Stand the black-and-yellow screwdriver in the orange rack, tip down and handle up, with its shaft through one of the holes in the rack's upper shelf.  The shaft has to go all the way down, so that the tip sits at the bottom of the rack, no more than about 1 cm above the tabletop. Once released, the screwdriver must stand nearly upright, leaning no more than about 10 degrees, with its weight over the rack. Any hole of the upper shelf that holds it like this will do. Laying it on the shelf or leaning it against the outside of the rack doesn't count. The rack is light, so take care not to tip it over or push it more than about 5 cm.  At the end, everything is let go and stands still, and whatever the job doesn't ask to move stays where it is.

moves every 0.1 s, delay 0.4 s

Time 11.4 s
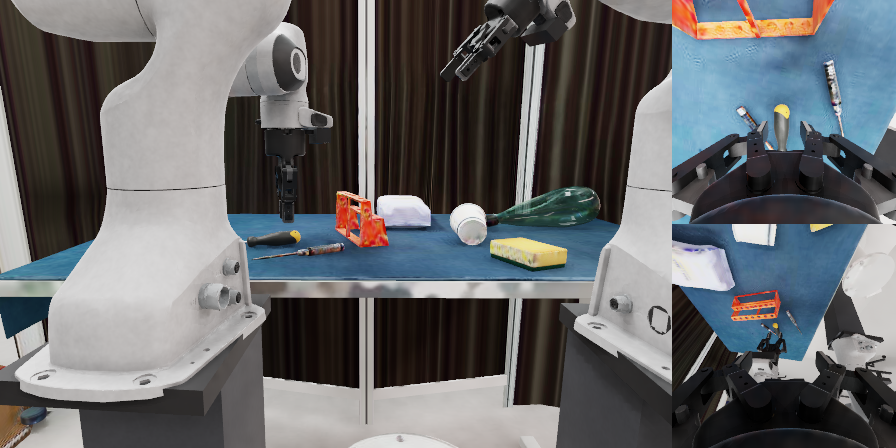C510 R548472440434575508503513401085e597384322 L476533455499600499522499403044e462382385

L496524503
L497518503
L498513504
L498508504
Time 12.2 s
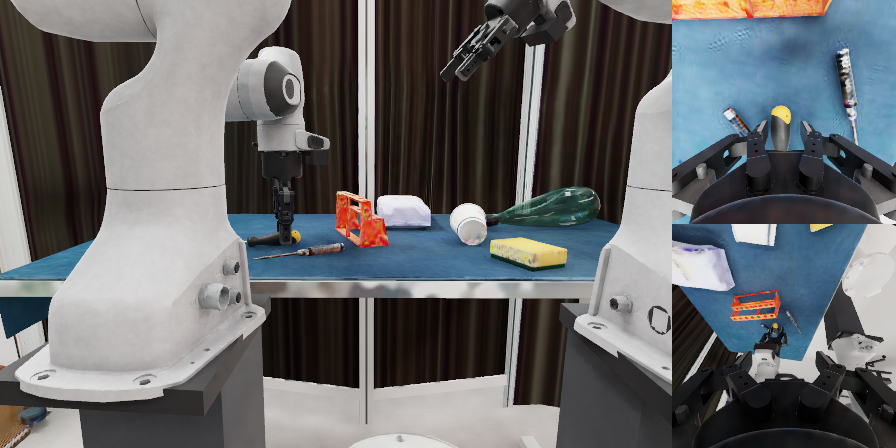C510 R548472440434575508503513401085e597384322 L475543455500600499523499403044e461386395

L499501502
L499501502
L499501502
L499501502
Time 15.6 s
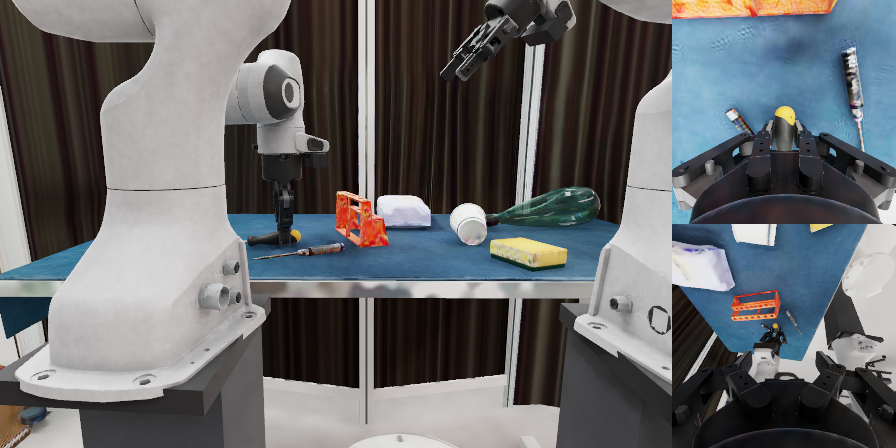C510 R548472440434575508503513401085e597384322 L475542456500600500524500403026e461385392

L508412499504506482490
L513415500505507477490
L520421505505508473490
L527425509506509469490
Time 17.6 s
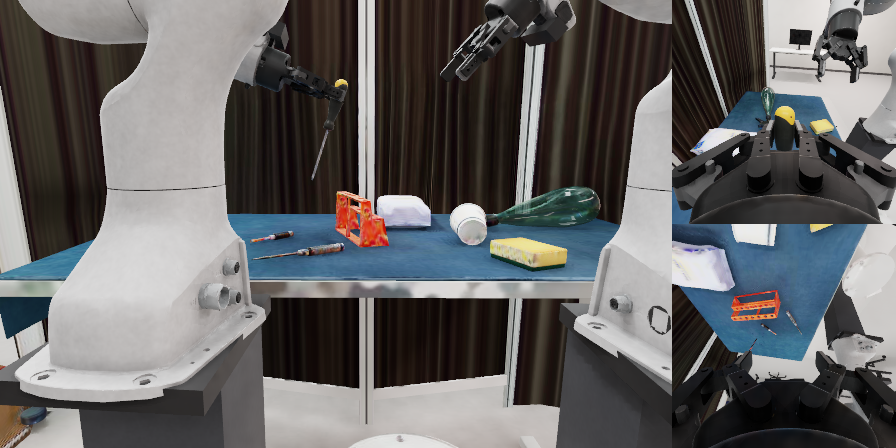C510 R548472440434575508503513401085e597384322 L504475474594534501503494400026e456381378

L505486512506502486490
L503484510507501488490
L501483509507500490490
L501482508507500491490
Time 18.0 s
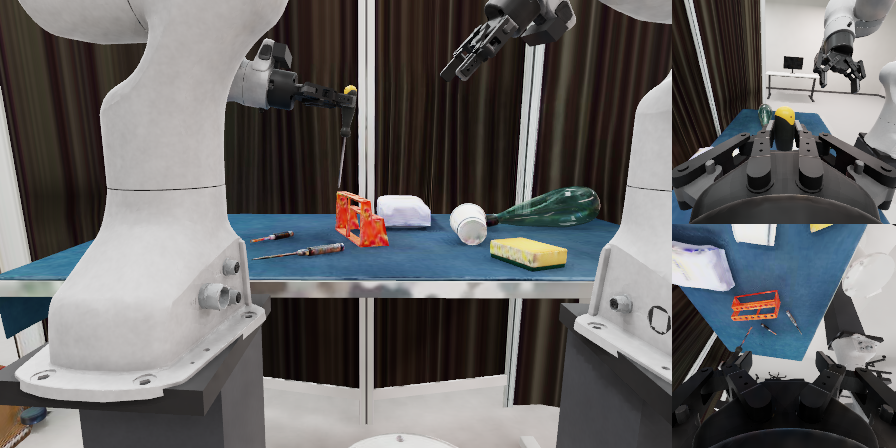C510 R548472440434575508503513401085e597384322 L510478478599516496497493400026e458385392

L501481507507500491490
L501481506507500492490
L501481506506500492490
L501481506506500492490
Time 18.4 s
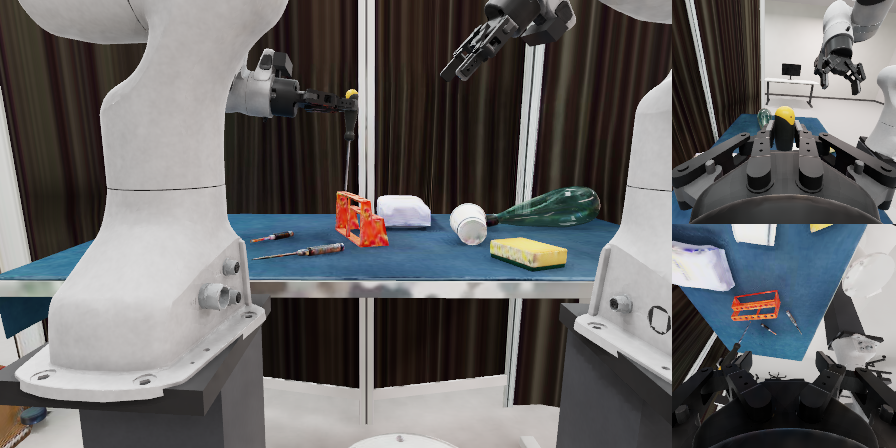C510 R548472440434575508503513401085e597384322 L510479479599513496496493400026e458387396

L501481506506500492490
L501481506507500493490
L501481506507500493490
L501481506507500493490
L501481506506500493490
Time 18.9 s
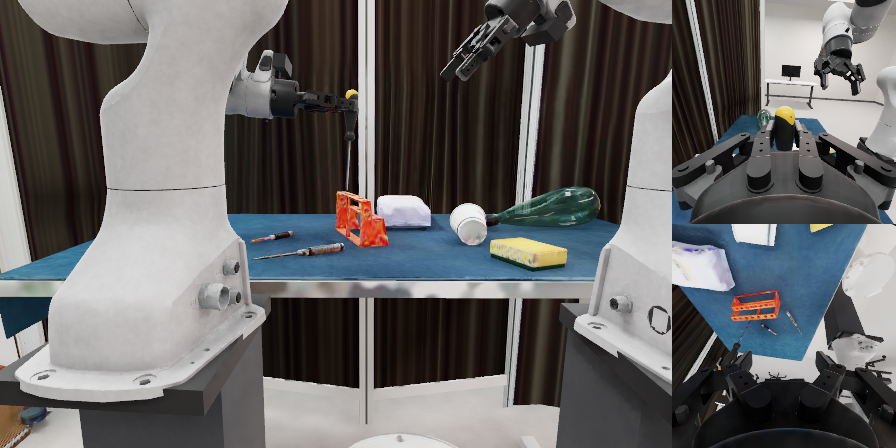C510 R548472440434575508503513401085e597384322 L510479479599512495496493400026e458387397

L501481506506500493490
L501481506506500493490
L501481506506500493490
L501481506506500493490
L500484505506500494490
L501490504504500496490
L501496502502500498490
L502499500
L503499500
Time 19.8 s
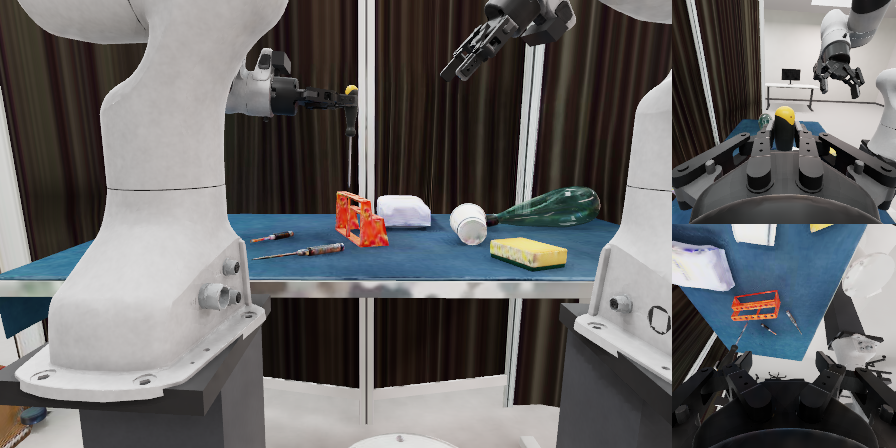C510 R548472440434575508503513401085e597384322 L510475480600507496496497400026e458387397

L503499500
L502499500
L502499500
L502499500
L502499500
L502498500
L502499500
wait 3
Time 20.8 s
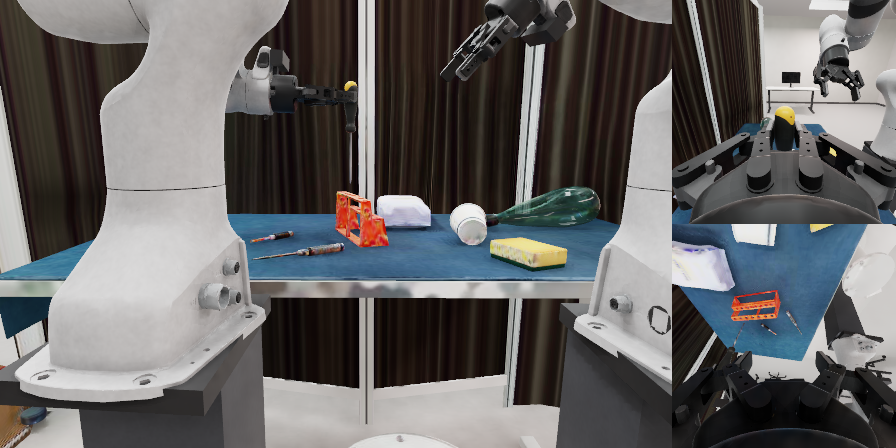C510 R548472440434575508503513401085e597384322 L510474481600506496496498400026e458387397

hold
L498504499
L496509498501500500490
L496510498
L498510498
L499508498
L500506498
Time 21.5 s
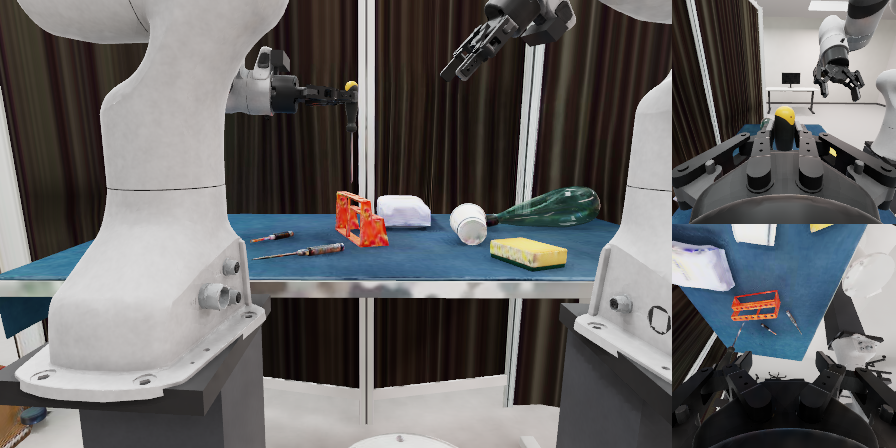C510 R548472440434575508503513401085e597384322 L510475481600506496496499400026e457388398

L500504498
L500503498
L500502499
hold
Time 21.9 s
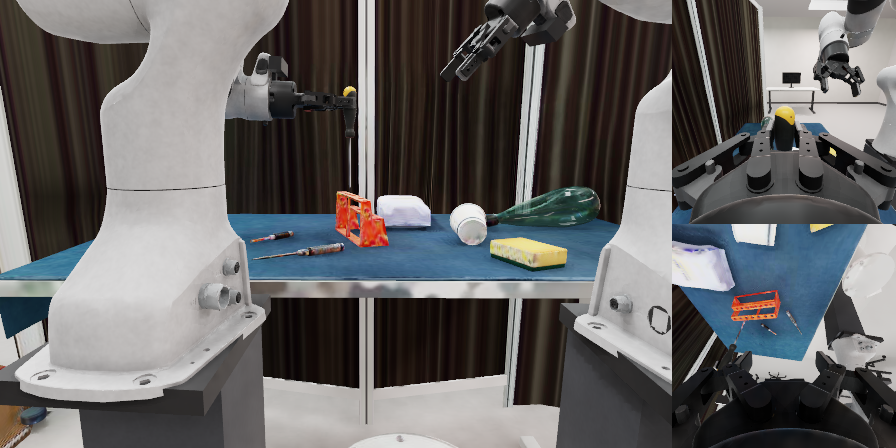C510 R548472440434575508503513401085e597384322 L510477481600506496496499400026e457388399

hold
hold
hold
hold
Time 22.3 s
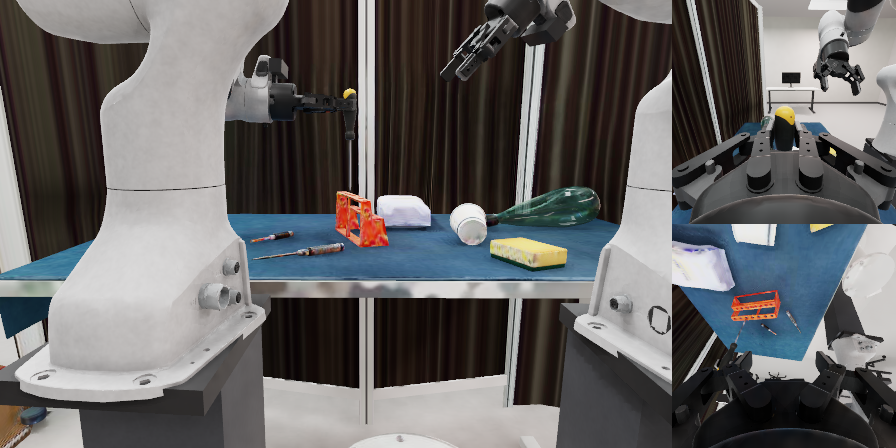C510 R548472440434575508503513401085e597384322 L510478480600506496496500400026e457389400

L500501498
L499502498
L499505498
L499508498
L499508498
L500509498
L500509499
L500508499
L500508499
L500509500
L500508500
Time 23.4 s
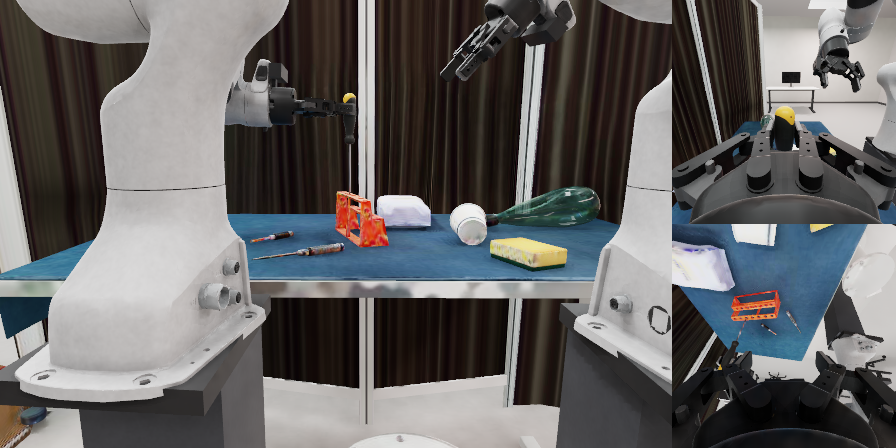C510 R548472440434575508503513401085e597384322 L509480480600506496496500400026e458389401

L500509500
L500509501
L500509501
L500509501
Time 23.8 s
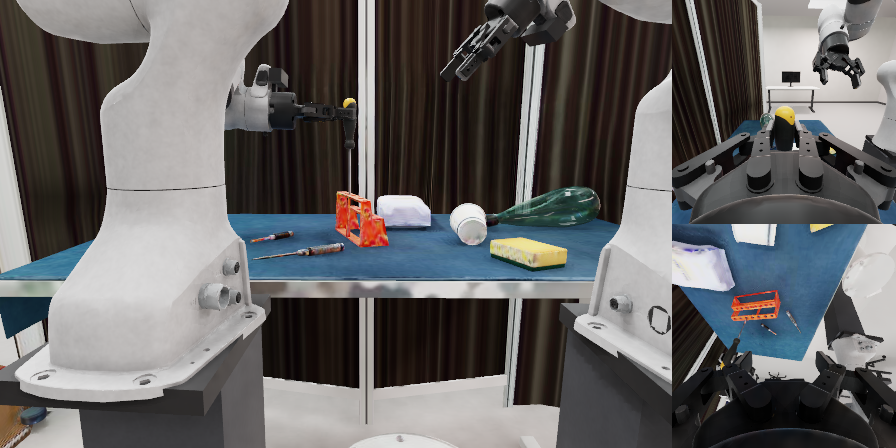C510 R548472440434575508503513401085e597384322 L510483480600506496496500400026e458390403

L500509501
L500508501
L500509501
L500509501
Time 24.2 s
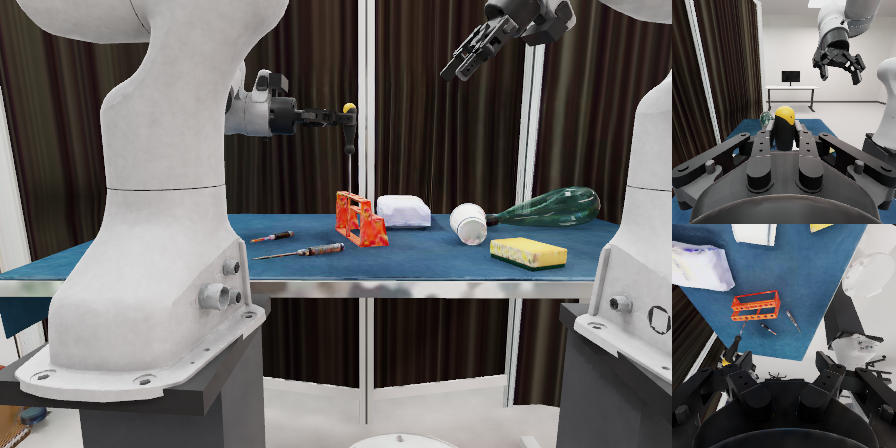C510 R548472440434575508503513401085e597384322 L510486480600506496496500400026e458391404

L500508501
L500508502
L500509502
L500508502
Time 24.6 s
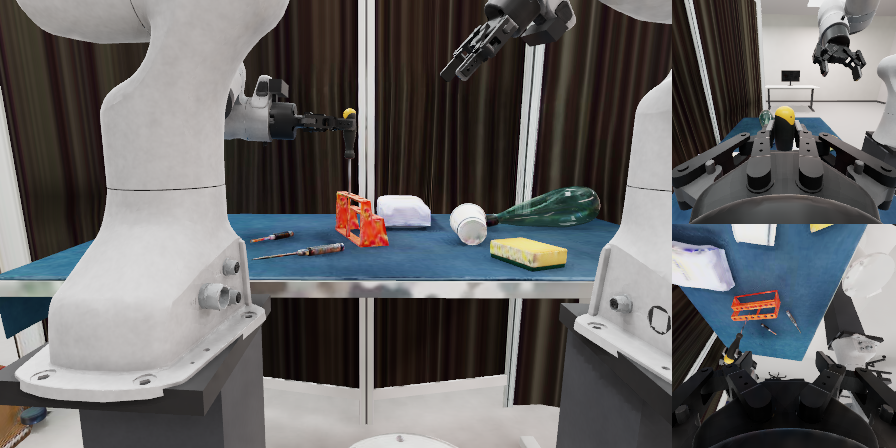C510 R548472440434575508503513401085e597384322 L509489480600506496496500400026e458393406

L500509502
L500509501
L501508501
L501508501
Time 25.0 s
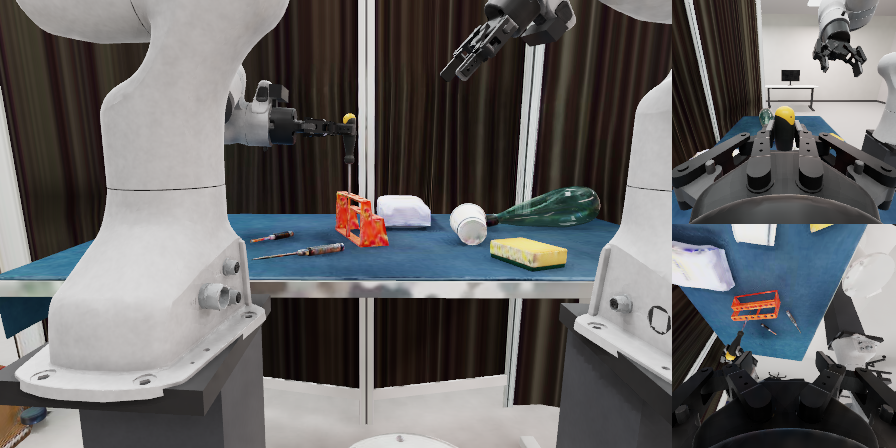C510 R548472440434575508503513401085e597384322 L509491480600506496496500400026e458394408

L500509502
L500508502
L500509502
L500509502
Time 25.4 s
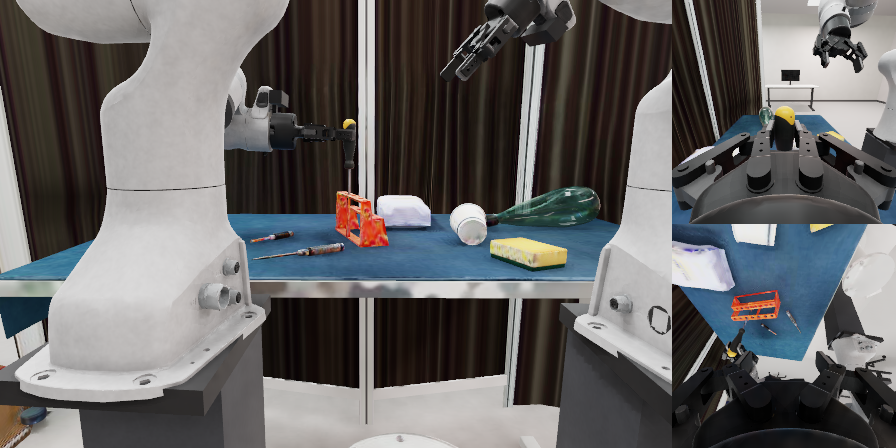C510 R548472440434575508503513401085e597384322 L510494480600506496496499400026e458395410

L500508501
L500509501
L500509501
L500508502
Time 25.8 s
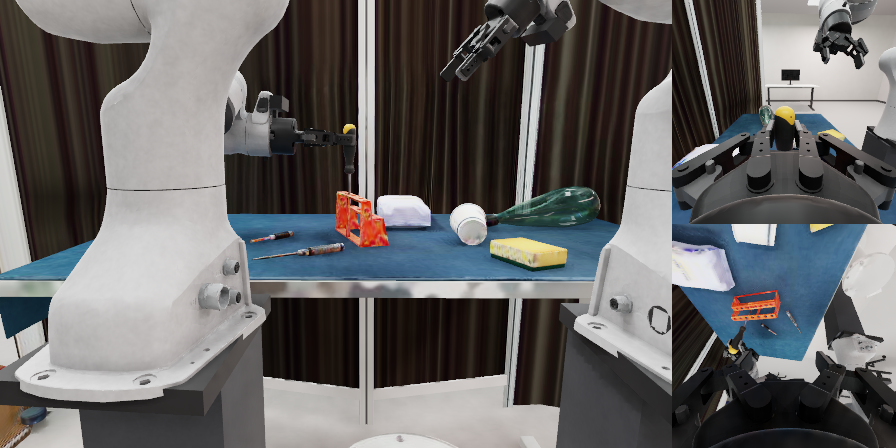C510 R548472440434575508503513401085e597384322 L509496480600506496496500400026e458397411

L500508502
L500507502
L500506502
L500505502
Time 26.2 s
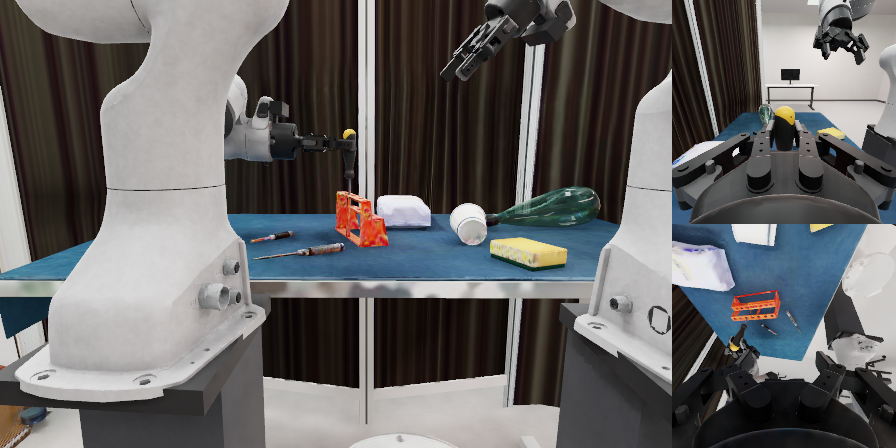C510 R548472440434575508503513401085e597384322 L509499479600506496496499400026e458398413

L500503501
L500502501
hold
hold
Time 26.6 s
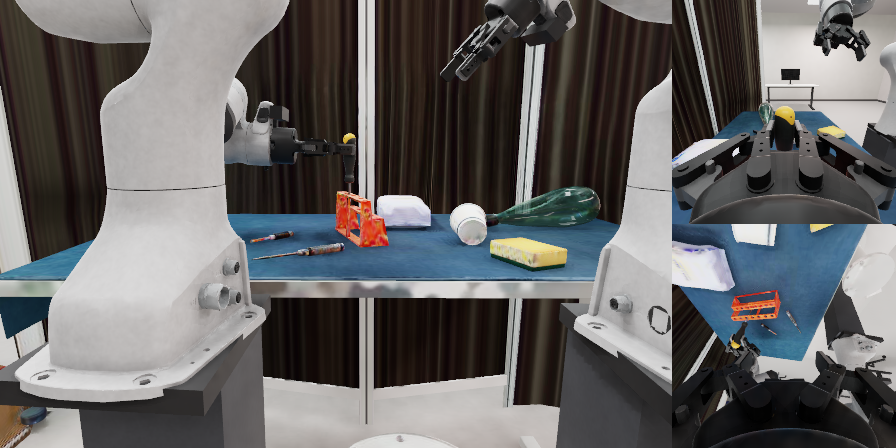C510 R548472440434575508503513401085e597384322 L509501480600506496496499400026e458399414

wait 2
L500500501500499500540
L500500501500500500540
L500500500500500501540
L499500500500500501540
